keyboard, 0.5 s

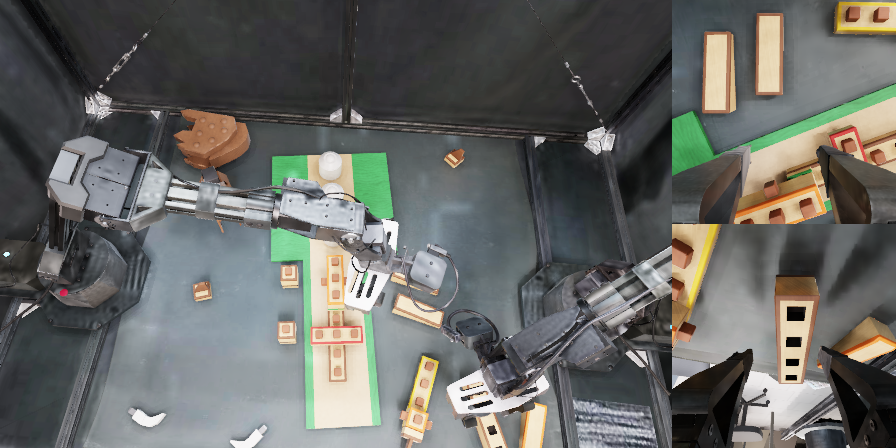R 260 812 42, 4 96 -26, 97 2 24, 58. L 82 745 243, 24 97 -8, -33 0 -94, 47. Camera 867, 1 90 44, 100 -1 0

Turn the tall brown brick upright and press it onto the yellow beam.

R> d2 f12 s2
